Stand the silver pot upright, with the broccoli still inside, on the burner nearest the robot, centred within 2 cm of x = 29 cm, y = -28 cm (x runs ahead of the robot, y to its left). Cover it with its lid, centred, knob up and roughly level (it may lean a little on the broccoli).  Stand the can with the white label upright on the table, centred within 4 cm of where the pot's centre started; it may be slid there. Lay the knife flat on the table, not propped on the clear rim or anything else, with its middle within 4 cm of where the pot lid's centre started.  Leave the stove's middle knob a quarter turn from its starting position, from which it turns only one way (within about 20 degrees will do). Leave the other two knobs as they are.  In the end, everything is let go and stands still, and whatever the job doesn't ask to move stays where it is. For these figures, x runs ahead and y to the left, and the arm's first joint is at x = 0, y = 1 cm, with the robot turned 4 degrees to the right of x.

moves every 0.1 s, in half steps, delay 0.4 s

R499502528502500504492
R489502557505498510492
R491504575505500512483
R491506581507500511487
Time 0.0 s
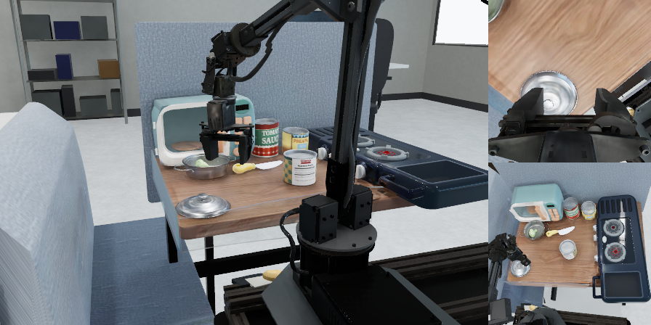C518 R494557421504600497590495458057

R491506579507502511493
R491508575505502512488
R490508569505500512489
R492508563505500510494
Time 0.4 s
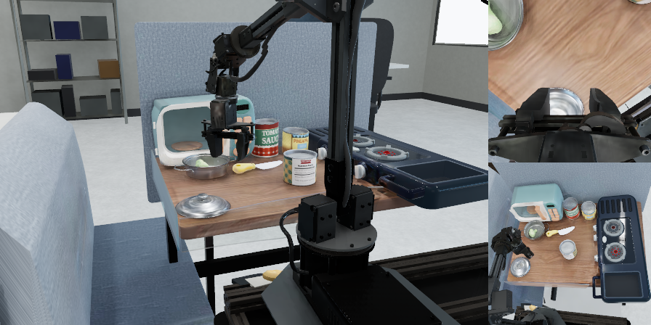C518 R494558432501600499592499460038

R491506551505502510500
R491502533503502508500
R492504527503502506500
R492506527505500506500
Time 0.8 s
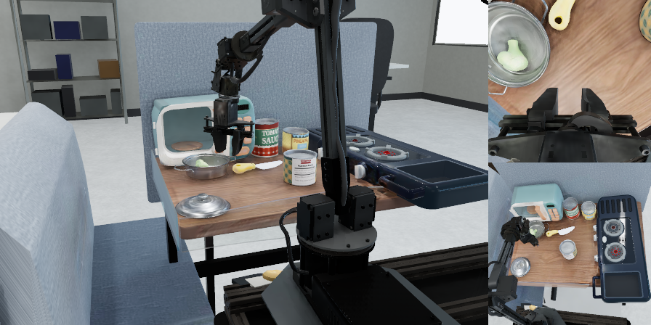C518 R493559444496600501592504461027

R492508525503500506500
R492506525505502506500
R492504523505502506500
R492504521503502506500
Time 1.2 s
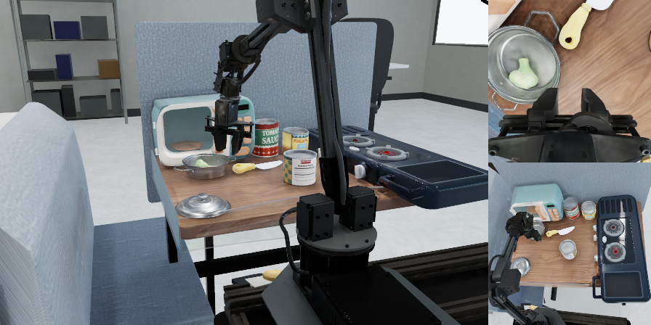C518 R493561449494600501592506461027

R492504521
R492504521
R491500515
R493496511504500504500
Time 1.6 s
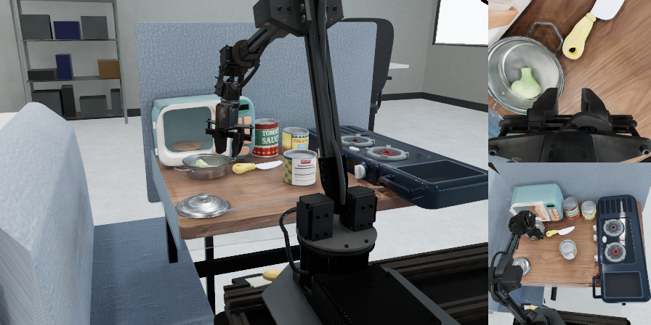C518 R493563452493600502592507461027

R493494507504500504500
R493496509505500506500
R493496509
R493494507
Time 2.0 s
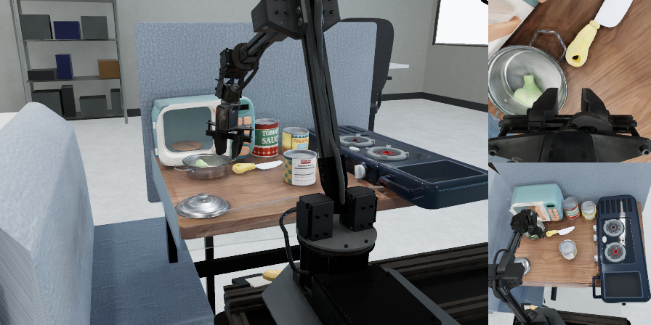C518 R493564453493600502592507461027

R494496505
R496496504
R498498504
hold
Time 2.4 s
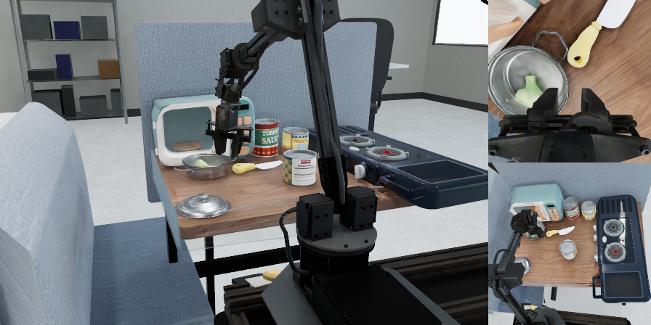C518 R492564454492600502592508461027

hold
hold
R498516496498500498500
R495528494
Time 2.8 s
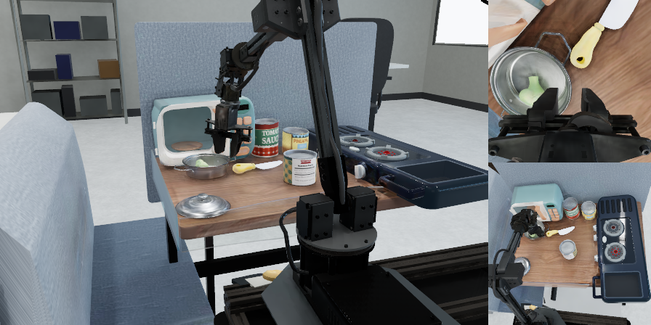C518 R492563454491600503592509461027

R493532491496498498500
R495528490
R497524492
R495520494
R498520496
R497520494
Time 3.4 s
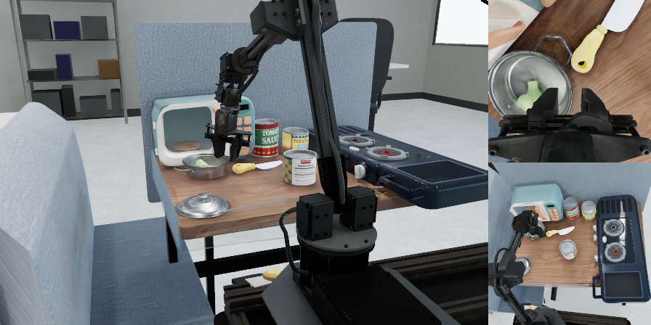C518 R492567455491600504591510461027

R497522494
R495516494
R495512492498498498474
R497506494498498498474
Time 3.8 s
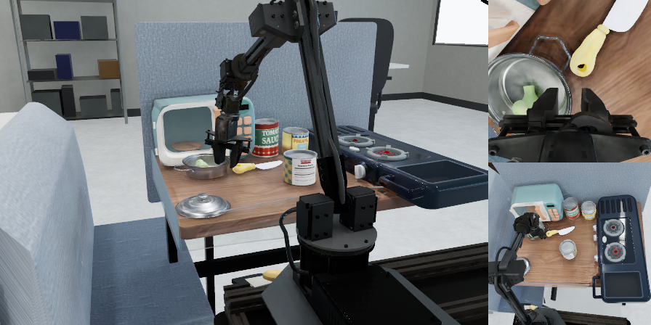C518 R492570455491600504591510460027

R497506494498498498487
R497506494498498498491
R497506494498498498491
R499504494498500500491
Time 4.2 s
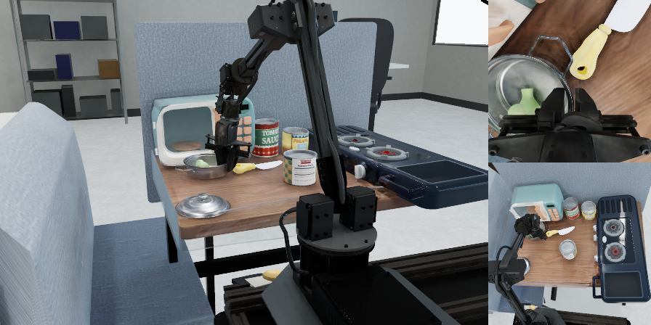C518 R491572455491599504591510461010

R499504494
R500504496
R500502496
R500502496
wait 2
R497468494
R497434488
R507406487
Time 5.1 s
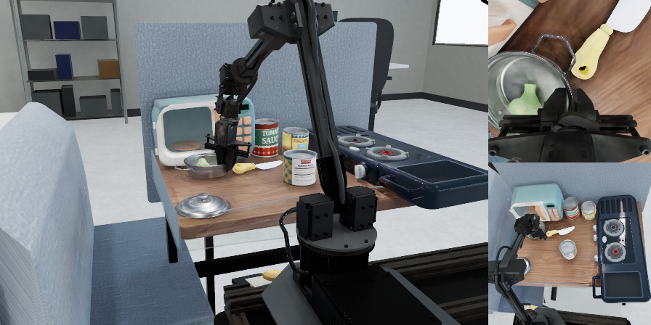C518 R491572455491599504591510461010

R515388491506500501491
R536404501510518503491
R553434503510534503491
R573460506506540501492
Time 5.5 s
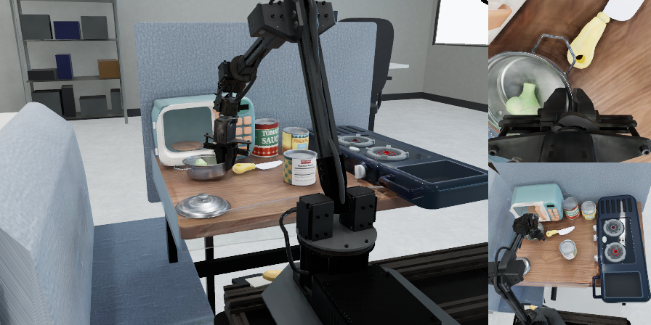C518 R491567451492600498592506462010

R585472506504540500492
R565480506504530500492
R565482506504530500491
R573482506504534500491
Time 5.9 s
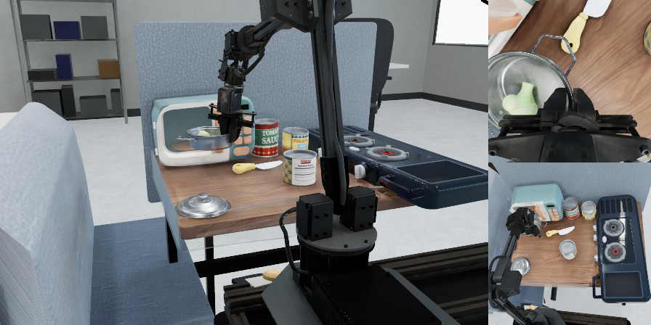C518 R497554450490599504586510449010

R565480506506528499491
R569482506506530499491
R577482505506534499492
R565482506506528499492
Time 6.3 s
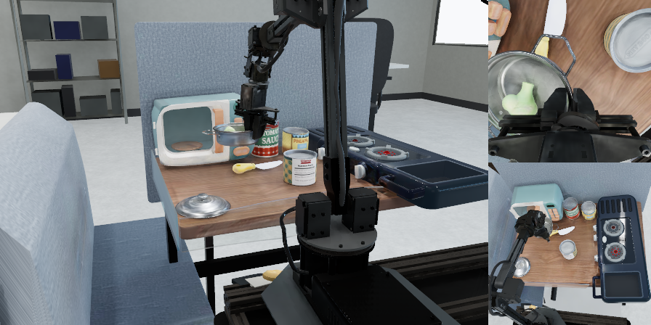C518 R509553450492600504574509433010

R571482506506530499492
R577482505506534499492
R565482504506530499492
R571482504506532499492
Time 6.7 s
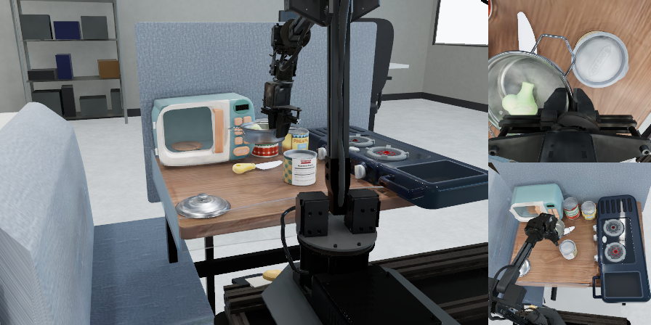C518 R521553450493600506560509420010

R577480503506534497492
R566484502504528498492
R570484502506530497492
R579482503506536497492
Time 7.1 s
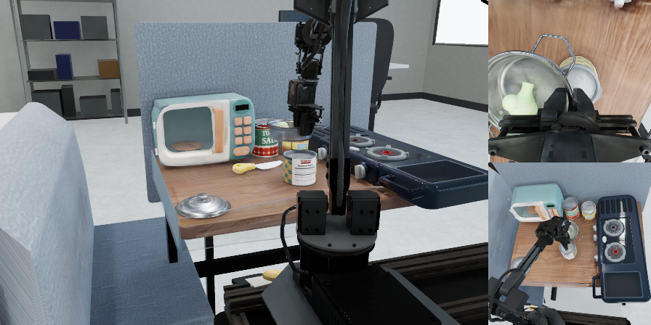C518 R532552450494600507545509411010

R569482504506530497492
R572484502504530498492
R578482501504532498492
R568484502504528498492
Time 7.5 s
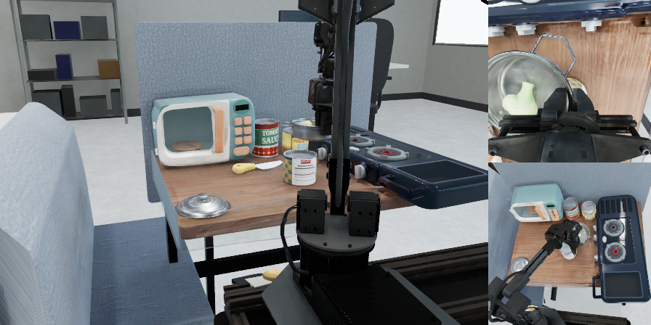C518 R544551449496600509526510404010

R574490497504530498492
R574490497502530498492
R572490498502530498492
R548490498502518498492
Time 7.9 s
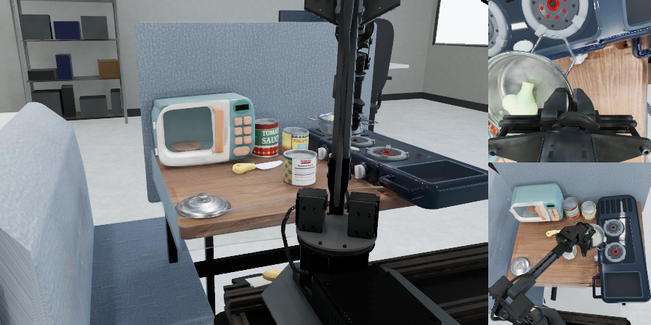C518 R556550449499599511508511401010

R536496497504508498492
R536502499504504498492
R538502499504506498492
R536502497502506498492
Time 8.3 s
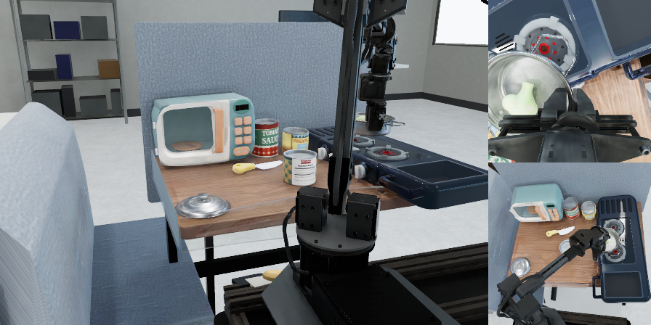C518 R566550449500599511493511401010

R530496499
R522492502506502497492
R518494504506502497492
R516498505506502495492
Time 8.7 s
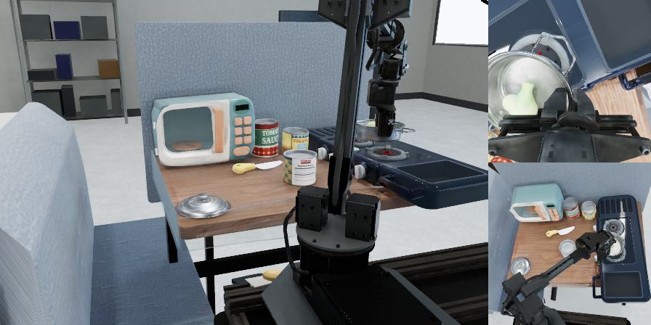C518 R570553447499600508490508401010

R514502505506502495492
R514502503506502495492
R514498503506502497492
R512494503
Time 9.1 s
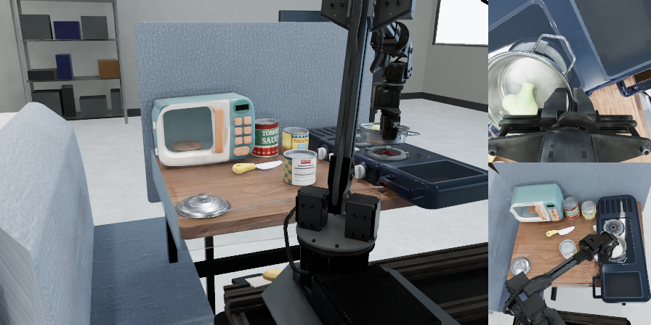C518 R572554447499600508490508401010

R512492503
R512490503504502496492
R512488503504502496492
R512488503506502497492
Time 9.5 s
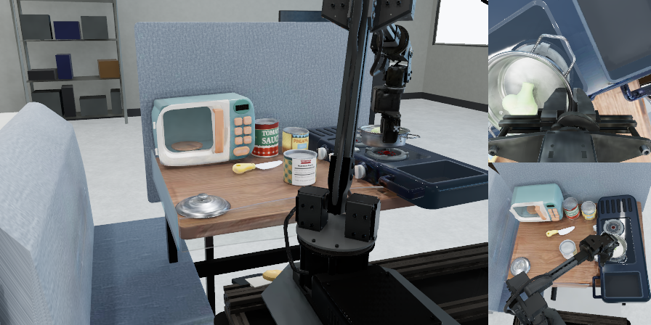C518 R572556448500600509490509401010

R510492501
R508494501
R502496502
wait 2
R502504502
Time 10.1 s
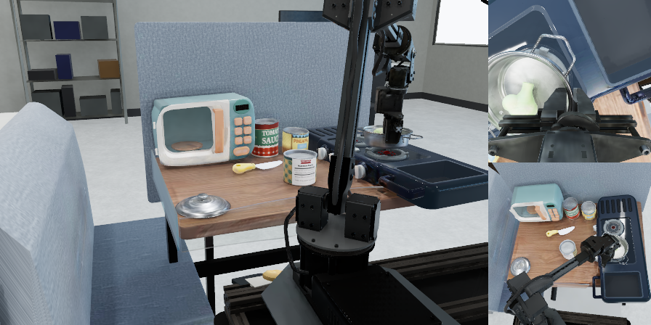C518 R573556447500600509489509401010

R504512502
R504512500
R502512500
R500516500
R498514498
R498508498498502502514
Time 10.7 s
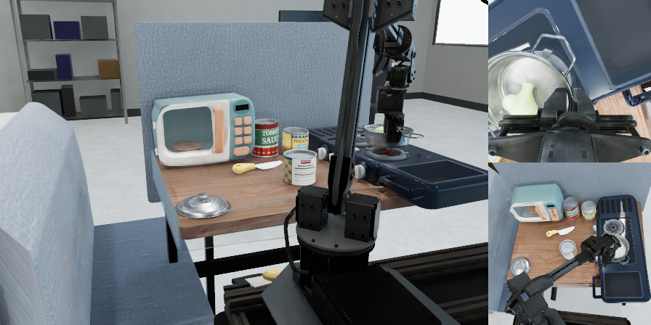C518 R574556448501599511490511401010

R498504498498500502514
R498502498500500502511
R498506496
R498504496
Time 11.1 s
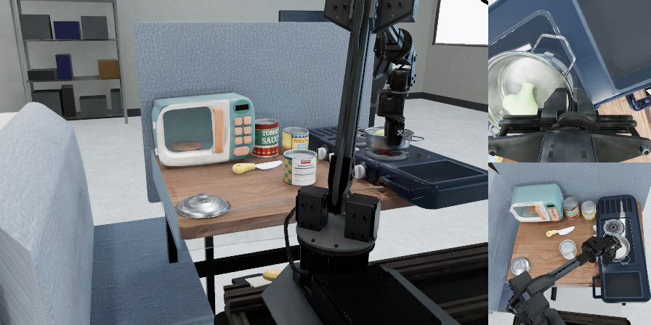C518 R574557448502599511489512401011

hold
hold
hold
hold
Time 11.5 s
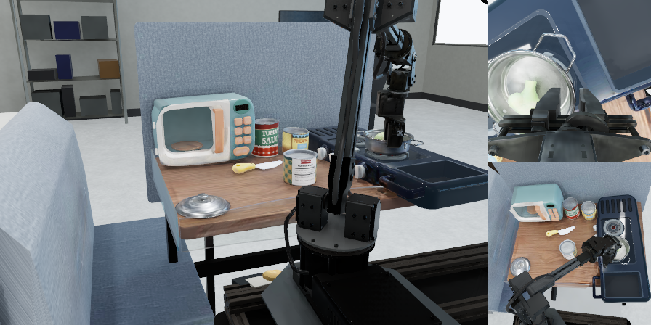C518 R574558448501599511489511401022

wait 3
R501472494498500498500
R501446488496502498500
R484446495496494502500
R464452505499484508500
R447480509497474512507
R437498512495470514507
R429508512489468517508
R431512510489466515505
R431516512489466515507
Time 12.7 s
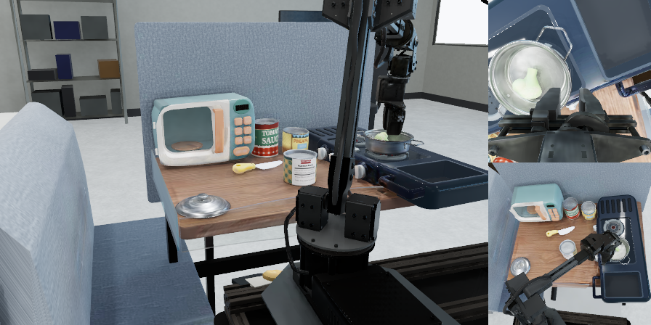C518 R571550448496599509496509400025

R429518512487470515505
R451512508491480509500
R458512506491480507505
R460514506491478509505
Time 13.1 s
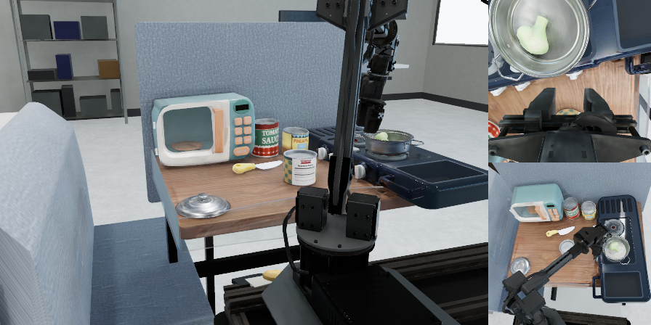C518 R558551450484599503517506402034

R458516506491480509500
R470510503492486505500
R478510502494492503500
R482512502
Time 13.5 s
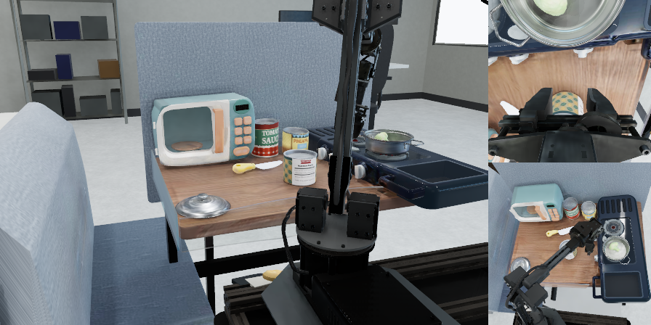C518 R550554452478598495530502405041

R482514502
R482512502
R482512500
R484514499
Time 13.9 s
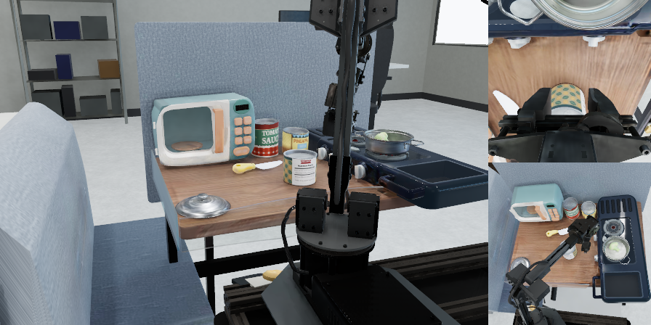C518 R546556453477597491535500406041

R484514503
R486510503
R490506501
R494504501
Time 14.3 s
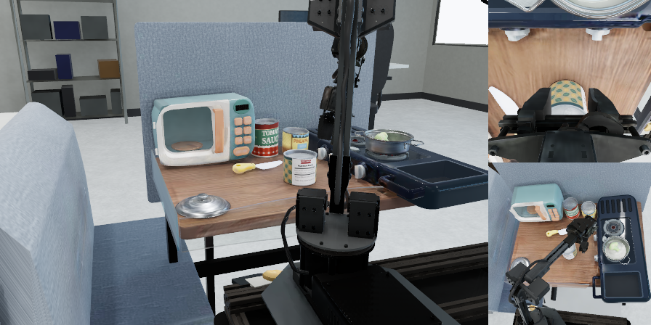C518 R543558452476596490537499407041

R494502501
R494502503
R494502503
hold
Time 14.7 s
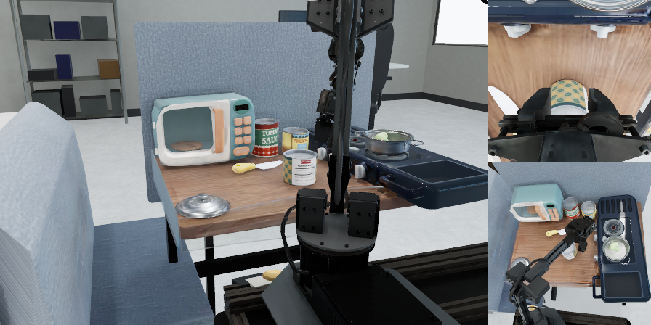C518 R542559452476596489538499407041

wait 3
R498520498
R496542496500498500500
R489552491
R485548491
R479524490
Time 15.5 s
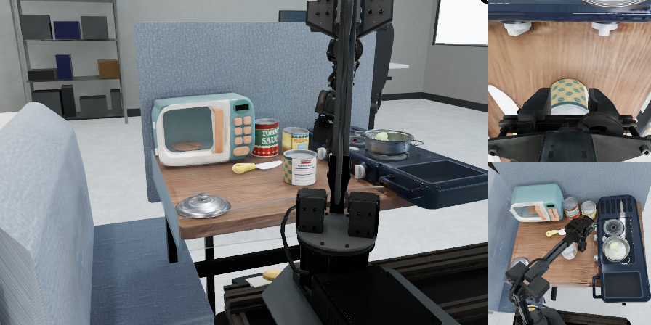C518 R542560453476597490537500407041

R475504488500500500500
R465498485502512500500
R458500482502524500500
R450494478502530500500
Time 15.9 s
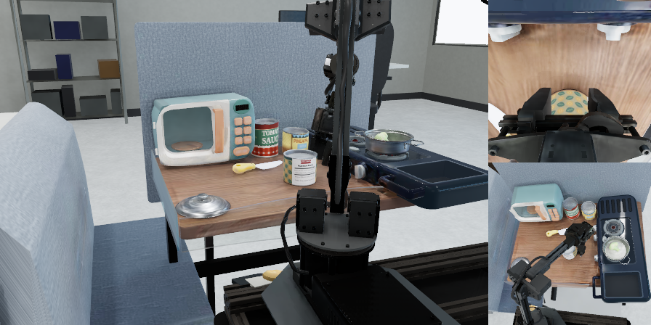C518 R539569451476596489537498407041

R448496477502534500500
R442496479502534500500
R436496482500534500500
R433496488502532500500
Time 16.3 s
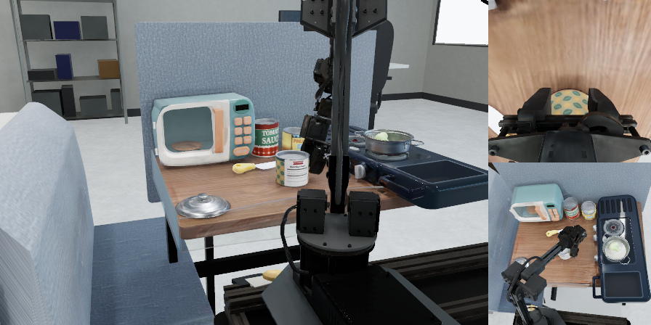C518 R532571448475596492522498402041

R431498490502532500500
R431498494502532500500
R428498498502530500500
R426498505502528500500
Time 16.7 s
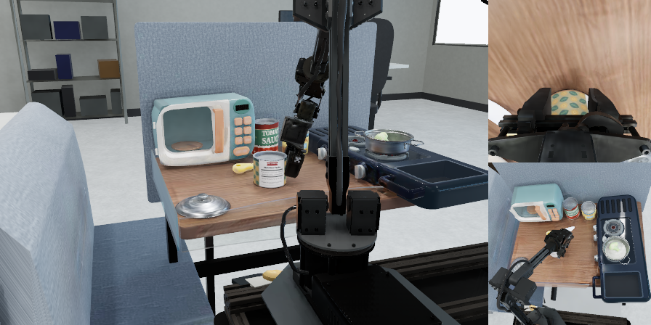C518 R520571445475597500494498400041

R426500509500526500500
R454498506500512500500
R463496511504506498500
R463502515502512498500
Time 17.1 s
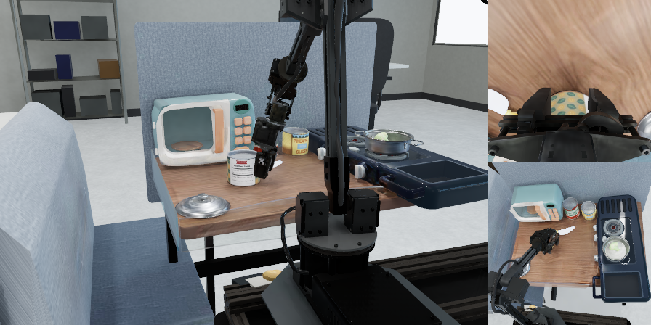C518 R506571445475597507467499406041

R461502516502510498500
R473500508
R479500508502502498500
R481500510502506498500
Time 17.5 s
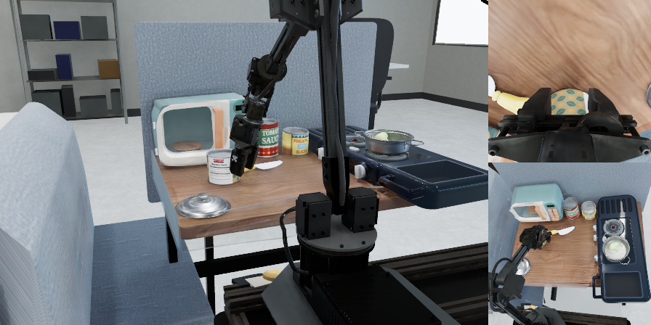C518 R498570447476596511456499410041

R481500508
R485500507502502500500
R487498507502504500500
R487498509
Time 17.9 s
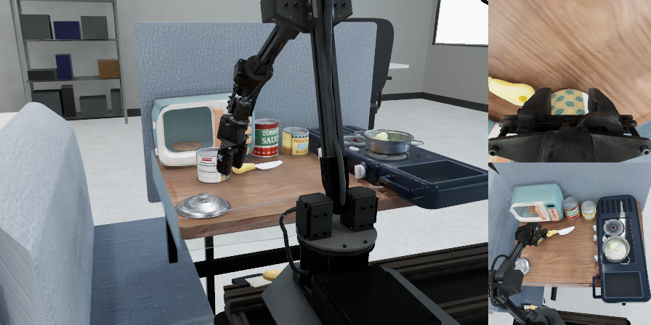C518 R493570449478597512451500413041

R487500509502502498500
R491500507
R494500503
hold
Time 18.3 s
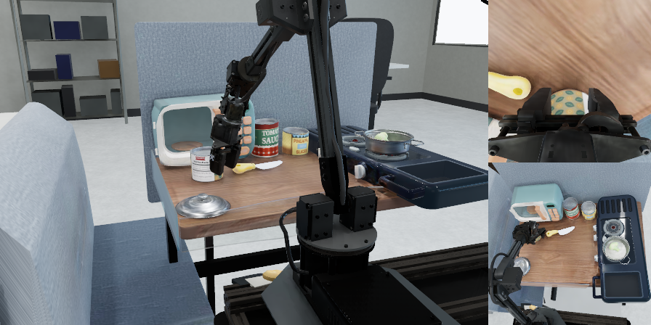C518 R490570450477597513449500414041

hold
hold
R517482490
R534466477500502500500
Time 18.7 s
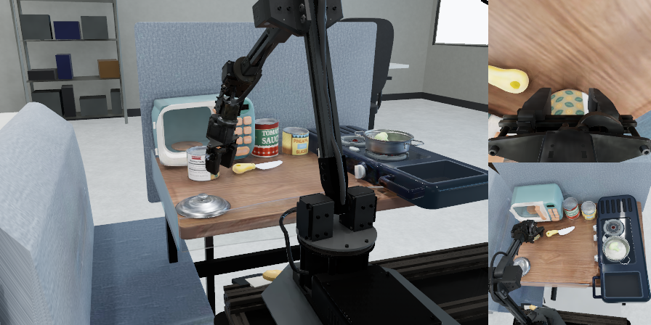C518 R488570450478597514447500415041

R528462455495502494500
R515460440495502490500
R507470441493498489500
R488480437491496489500
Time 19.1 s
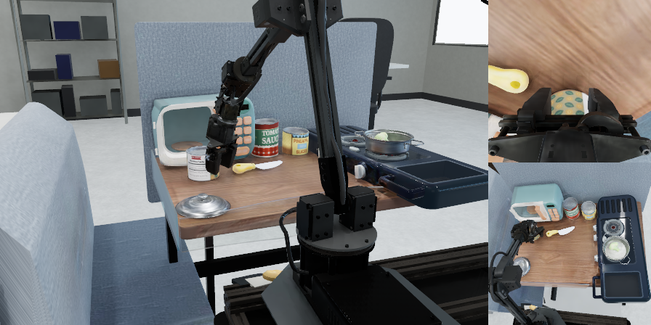C518 R489569449478597514448501415041

R478486430489498485500
R476490430489496485500
R476494434491496487495
R482498437493498487495
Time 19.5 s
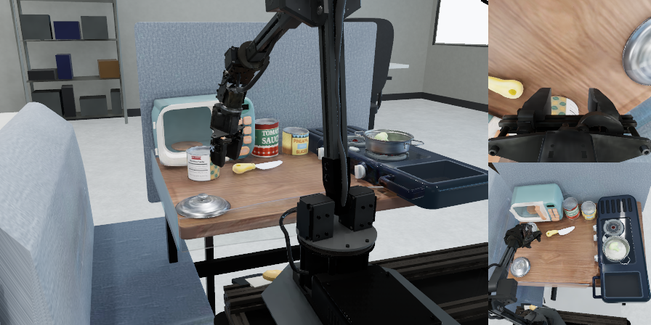C518 R491563439485598512446502416041

R485500443493496487500
R488500453493496489500
R496498472495496492500
R500506478496498496500
